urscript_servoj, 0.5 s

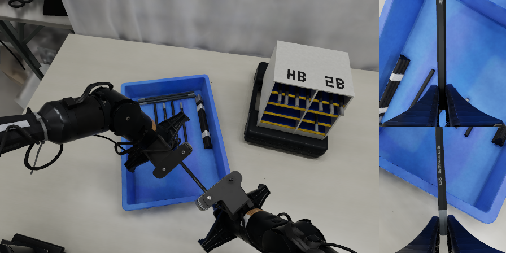R joints 40 82 -32 21 15 -29, 207 -74 105, 31 42 -85, 81 -59 0, 7. L joints -33 102 -63 -16 39 106, 301 57 114, 19 -30 -93, -76 56 -33, 7. Camera 82 -42 654, 47 12 -87, 24 -97 0
servoj([0.6941, 1.4331, -0.5584, 0.3681, 0.2665, -0.5070]) # right
rq_move(238) # right
servoj([-0.5725, 1.7722, -1.0996, -0.2819, 0.6820, 1.8568]) # left
rq_move(237) # left

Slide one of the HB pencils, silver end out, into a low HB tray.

servoj([0.6882, 1.4382, -0.5554, 0.4000, 0.2685, -0.5402]) # right
rq_move(255) # right
servoj([-0.5695, 1.7700, -1.0970, -0.2958, 0.6796, 1.8637]) # left
rq_move(179) # left
